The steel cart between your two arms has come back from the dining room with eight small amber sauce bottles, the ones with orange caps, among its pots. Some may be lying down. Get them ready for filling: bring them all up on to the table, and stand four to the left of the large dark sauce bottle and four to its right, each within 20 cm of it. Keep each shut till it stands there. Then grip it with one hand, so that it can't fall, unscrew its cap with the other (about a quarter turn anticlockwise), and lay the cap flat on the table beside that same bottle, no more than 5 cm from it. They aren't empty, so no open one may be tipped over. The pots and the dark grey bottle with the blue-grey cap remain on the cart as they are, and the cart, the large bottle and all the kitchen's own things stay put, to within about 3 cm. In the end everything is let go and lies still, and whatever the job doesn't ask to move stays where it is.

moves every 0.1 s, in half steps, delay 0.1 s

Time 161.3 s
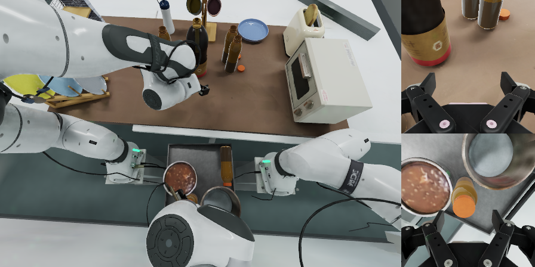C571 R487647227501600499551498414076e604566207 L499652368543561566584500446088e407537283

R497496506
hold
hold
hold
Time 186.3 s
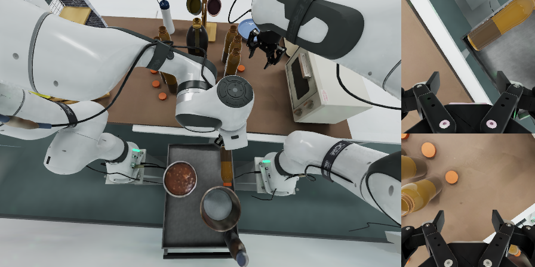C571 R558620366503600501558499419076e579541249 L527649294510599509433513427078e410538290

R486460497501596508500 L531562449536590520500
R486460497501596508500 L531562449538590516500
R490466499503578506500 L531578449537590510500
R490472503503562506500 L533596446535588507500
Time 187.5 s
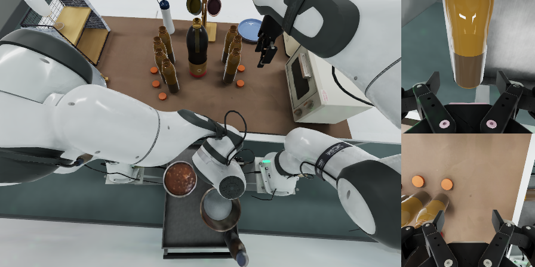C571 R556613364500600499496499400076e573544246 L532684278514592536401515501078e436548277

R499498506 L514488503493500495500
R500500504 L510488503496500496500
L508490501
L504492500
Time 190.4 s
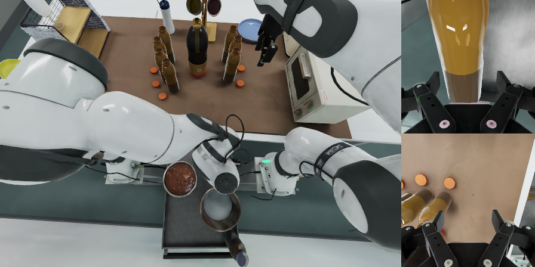C571 R556613365500600500497500400076e572545246 L530696278515593533401515503078e442552276

L524546502502494496500
L524536502502494496500
L524526500502494496500
L524522500502496496500
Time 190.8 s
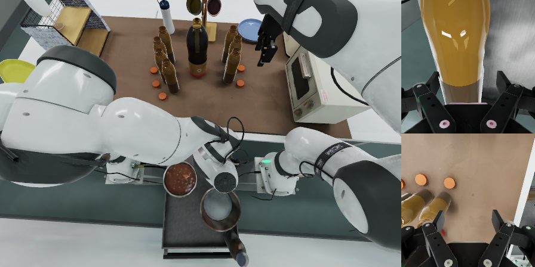C571 R556613365500600500497500400076e572545246 L531699278515593533401515503078e445553276

L522522500502496496460
L522522500502496496460
L518522500502496498460
L512520499502496500460
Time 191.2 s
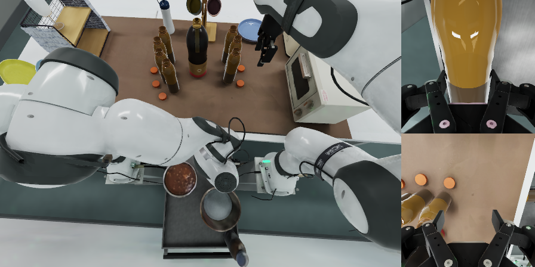C571 R556613365500600500497500400076e572545246 L533699278517593534401517502059e445554275

L506520499502498500460
L500520500500498502460
L500500500500500500490
hold
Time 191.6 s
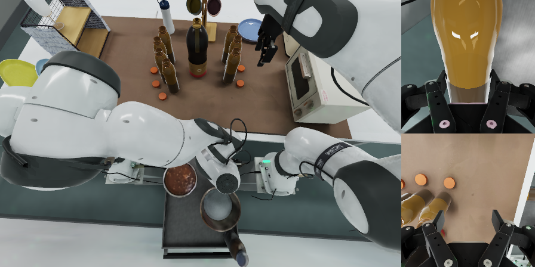C571 R556613365500600500497500400076e572545246 L534699278517592534402518501059e445554275

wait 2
L500486500
L500470500
L506438503
L515406507
L521370510
L525340511
L515322509492498501490
L497318506486496503490
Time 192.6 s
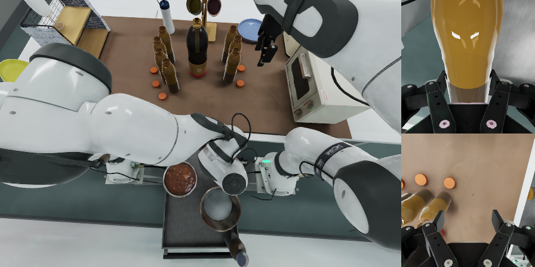C571 R556613365500600500497500400076e572545246 L540685279518592535402519500059e441551277

L478346504478478504490
L468374503472462503490
L466406501466442501490
L466430499462428498490
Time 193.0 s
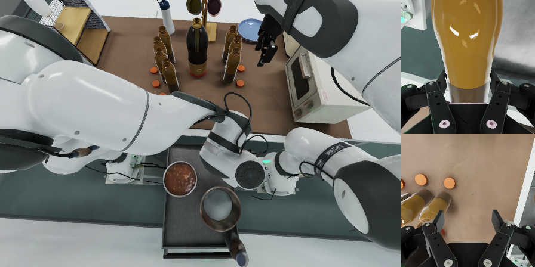C571 R556613365500600500497500400076e572545246 L540668280513595527404519481059e432545280

L470440497461416494490
L469444495461410490490
L469440493462410484490
L467436493462410480490
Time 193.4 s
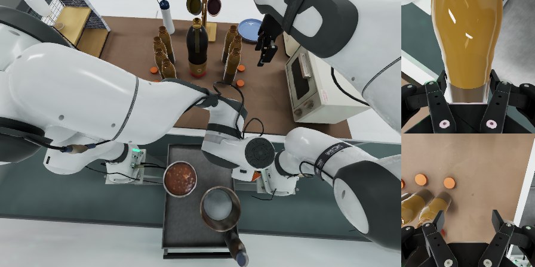C571 R556613365500600500497500400076e572545246 L540665281510598515423517438059e429543283

L465434495465410475490
L462436498467410471490
L458438506471408469490
L457440512474408466490
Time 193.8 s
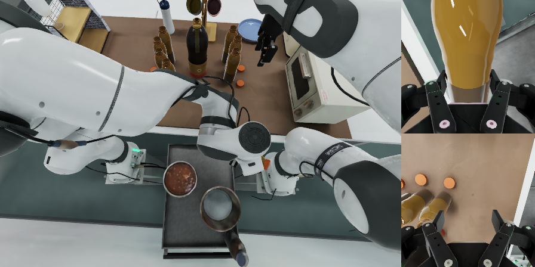C571 R556613365500600500497500400076e572545246 L540660281517598509463515408059e424541285

L455440529481408468490
L454442543487408471490
L454444561489408475490
L455444573492408477490
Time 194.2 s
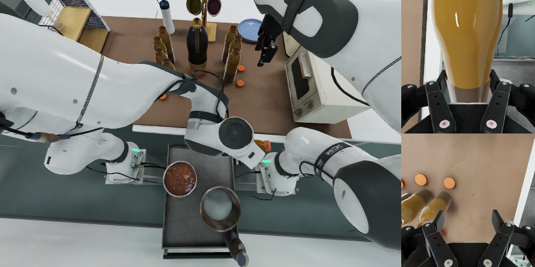C571 R556613365500600500497500400076e572545246 L537656286526596514514510402059e418539287

L457446587496408476490
L457448595500408476490
L455450607506408475490
L451450616511410475490
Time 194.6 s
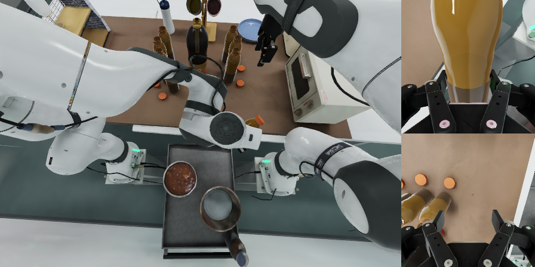C571 R556613365500600500497500400076e572545246 L536653300528592527560505420059e415538289

L451450632523414472490
L454448643533418468490
L458450661547428465490
L463450673559438464490
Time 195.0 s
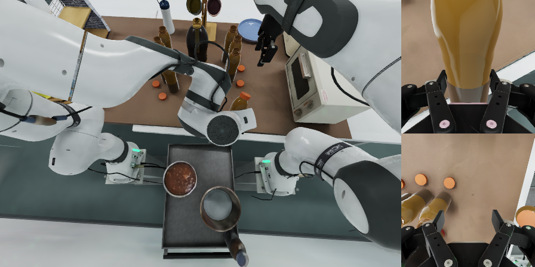C571 R556613365500600500497500400076e572545246 L531651322524582552589503454059e415538290

L472456682571456467490
L479468685579468470490
R490498503 L489486664570482477490
R481494506 L494500641559490484490
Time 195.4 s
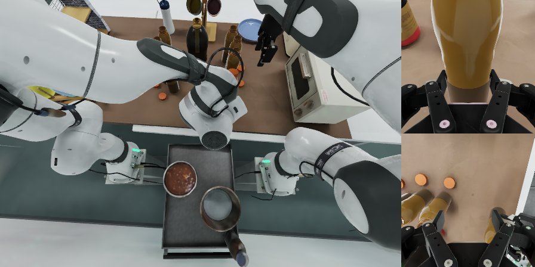C571 R556613365500600500497500400076e572545246 L528647349524552582596500472059e420540291

R449484517 L502506614539494490490
R422476528 L504504600527496493490e546520534
R393474539 L505502588518496496490e534518537
R380474546 L505500584514496499490
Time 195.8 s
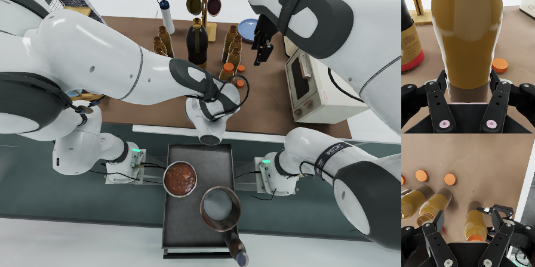C571 R548611365501600502498502400076e572544248 L529653363525538589596500473059e429544294

R390490549 L502498574510496499490
R407504550 L502496562508498499490
R434512545 L504488538508498499490
R455514537 L504482520
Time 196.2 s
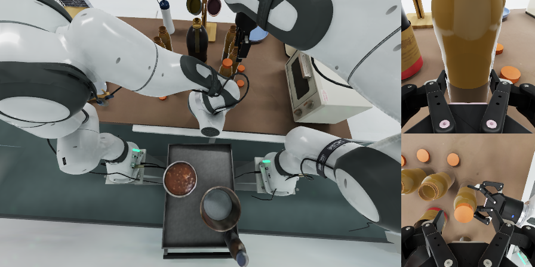C571 R532612370499600501498501400076e572542254 L529657373524536590597500474059e434546298

R477506528 L501474510
R490496523 L499470508
R498490518 L497470506
R500488518 L497470506
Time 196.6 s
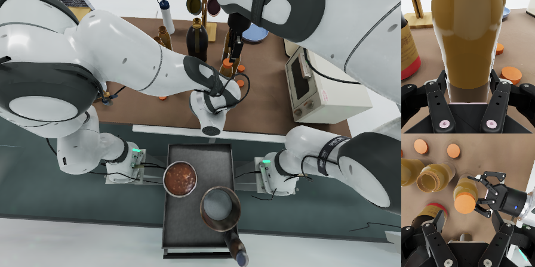C571 R529614371498600500498500400076e573541259 L530658373524535590597500474059e435547299

R502490516 L495472507
R502490516 L493474507
R499492512 L492478503
R499494508 L492482501
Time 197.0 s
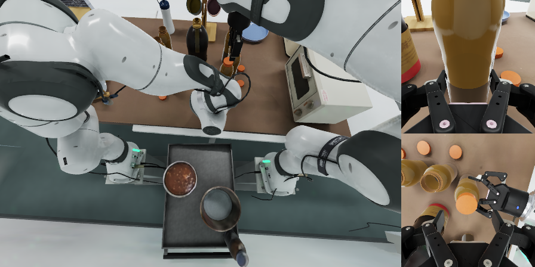C571 R530613373500600501497501400076e573541260 L530656375524534591597499475059e435547299

R500498504 L492488497
L492494497
R502500496 L491500495
R501500494 L492502497
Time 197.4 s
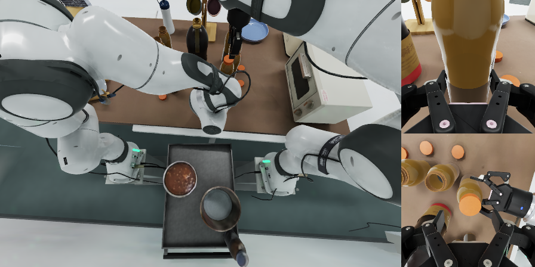C571 R529613374499600501497501400076e573540261 L530654375524533591597500475059e434546299

R501500494 L494502497
R502500496
hold
hold
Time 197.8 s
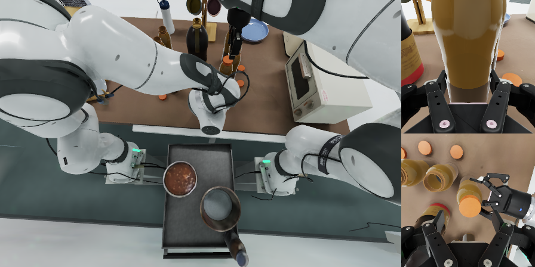C571 R529613374499600500497500400076e573540262 L529654374524533591597501475059e433546299

hold
L504502504496500500490
L507506507492502501490
L507512507492502501490
L507520507490502501490
L507524505492502501490
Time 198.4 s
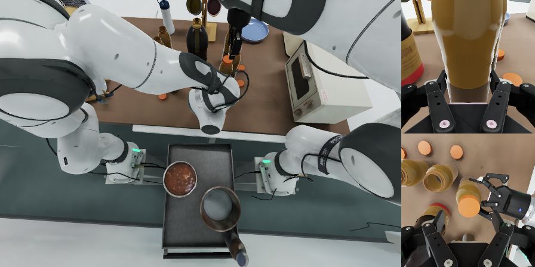C571 R529613373499600500497500400076e573540262 L529654375524534591597501474059e433546299

L509526505494502501490
L510522503
L510522503
L510522503
L510522503
R502514500 L510522503496500500517
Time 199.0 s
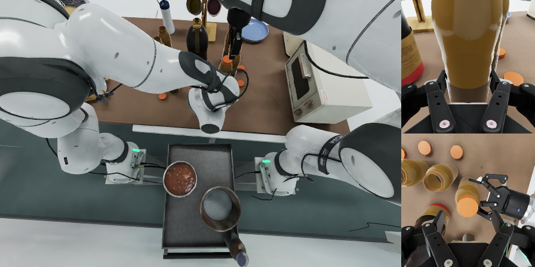C571 R529613373499600500497500400076e573540262 L529655375524535590597501474059e433546299

R504528502500502498500 L511520505496500500517
R504554502 L511516509494500501517
R507572505 L513510513492500501510
R507568509 L511510511492500501500
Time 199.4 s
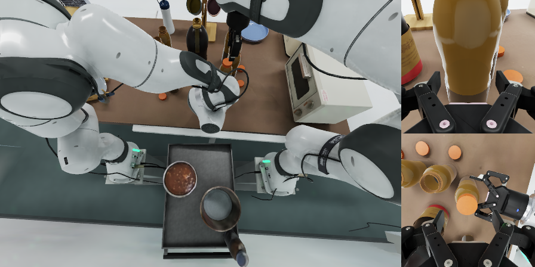C571 R529617373501600499497499400076e573540262 L529656375525537590596500474076e433546300

R505562512 L509508513490500503500
R503556512 L509508511488498503500
R499540512 L507508507490498503500
R497530512 L502510504492496503500
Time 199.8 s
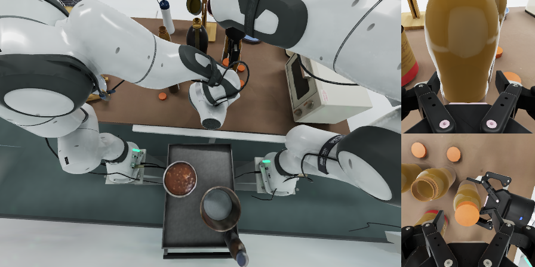C571 R531624372502600500497500400076e573541262 L531655377526540588596500472076e433546301

R497520512 L500512498492496503500
R495514513 L497514494494496503500
R495512513 L497514494494496503500
R495512513500500504460 L495514494494496503460
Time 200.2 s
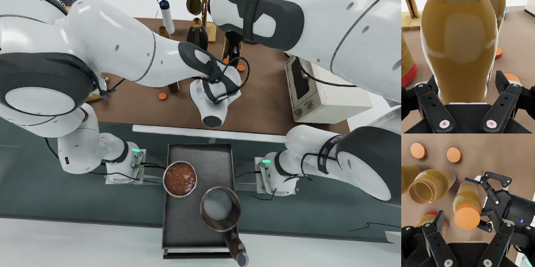C571 R531625373502600500496500400076e572541262 L531655378525540588596500473076e433546301

R495512509500500504460 L498512496494496503460
R495510507498500504460 L500508498496498500460
R494508503498500502460 L502506498498500500460
R496504502498500502460 L502506496500500500460
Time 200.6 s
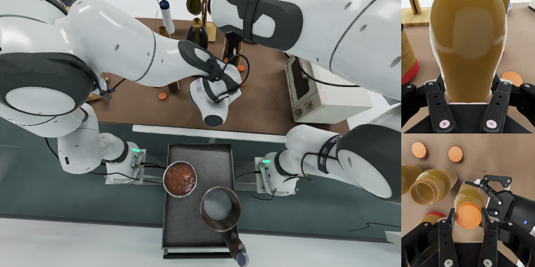C571 R531626374501600501496501400042e572540262 L531656378523542587597500474060e433546301

R496502500498500502460 L502506496500500500460
R496502500498500502460 L502506496
R496502500498500502460 L502506496
R496502500 L502506496
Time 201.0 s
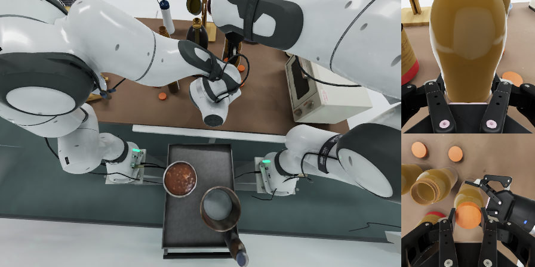C571 R531626374501600500496501400042e573540263 L531656378523542587597500474060e433546301

R496502500 L502506496
R496502500 L502506496
R496502500 L502506496
R496500500498484502490 L502508496
R496500500498468502490 L502508496
R496500500498436502490 L502508496
R496500500498414502490 L502508496
R496500498498392502490 L502508496
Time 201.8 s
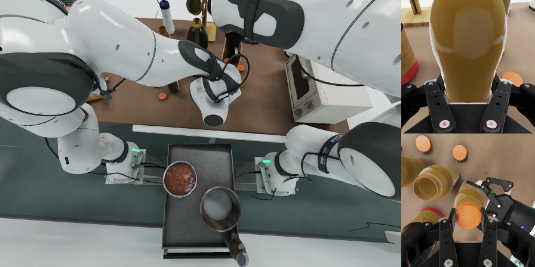C571 R531626374501600501519500402042e574540264 L531656378523542588597500474060e433546301

R496500498496380502490 L502508496
R496500498496376500490 L502508496
R496500498498376500490 L502508496
R496500498498382500490 L500508496
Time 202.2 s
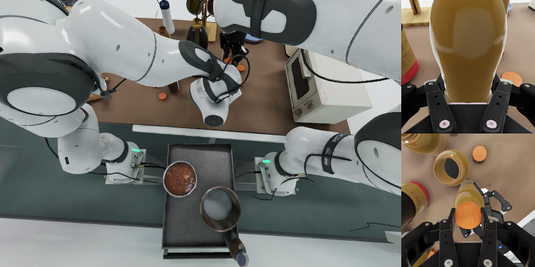C571 R531626374501600501572500430042e578538266 L531656378523542588597500474060e433546301

R496500498498388500490 L500508496
R498500498498398500490 L500508496
R498500498498406500490 L500508496
R498500498498414500490 L500508496
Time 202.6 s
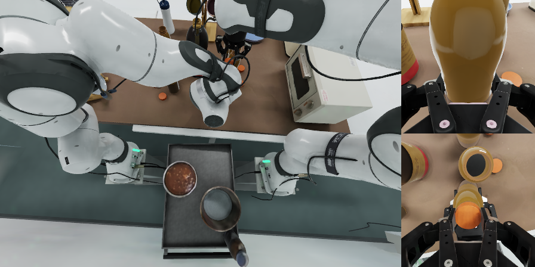C571 R530626374501600501597500477042e581537268 L531656377523542588597500474060e433546301

R500500498498418500490 L500508496
R500502498498424500490 L500508498
R502504498498428498490 L500508498
R502502498498446498490 L500508498
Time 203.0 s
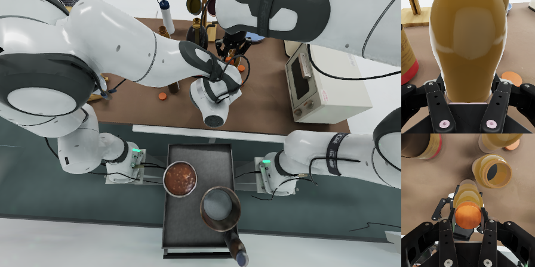C571 R530625374500600501599500514042e583537268 L531656377523542588597500474060e433546301

R502500498496462498490 L500508498
R502492498496476498490 L500508498
R504486498496486500490 L500508498
R504480498496490500490 L500508498
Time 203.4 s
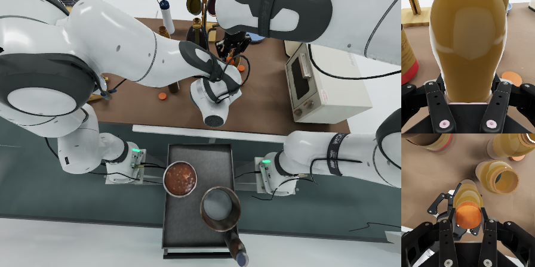C571 R530625374500600501596499528042e583537269 L531656377523542588597500474060e433547301

R504474498496494500490 L500508498
R504470498496494500490 L500508498
R502464498 L498508498
R502464500 L498508498
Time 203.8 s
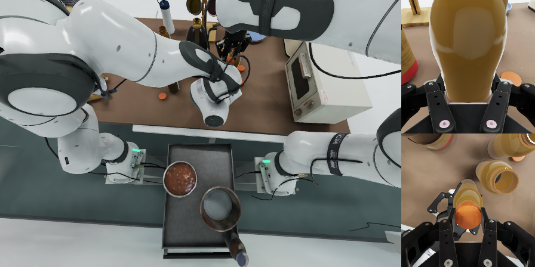C571 R530624374500600501596500529042e584537269 L531656377523542588597500474060e433547301

R502468500 L498508498
R502474498 L498508498
R502478496 L498508498
R501482494 L496508498
